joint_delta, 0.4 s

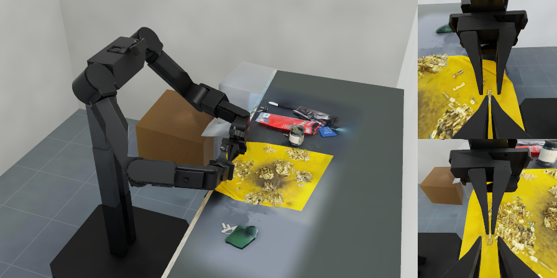R joints -44 22 48 -57 -27 67 5, 471 -37 54, 0 91 -42, 100 -1 -1, 20. L joints 40 -15 -35 57 22 -70 -14, 472 -9 56, 0 -91 -42, -100 1 -1, 3. Camera 899 -1475 1213, -27 78 -56, 94 33 0

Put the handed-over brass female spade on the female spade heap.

R500500500500500500500490 L500500500500500500500497
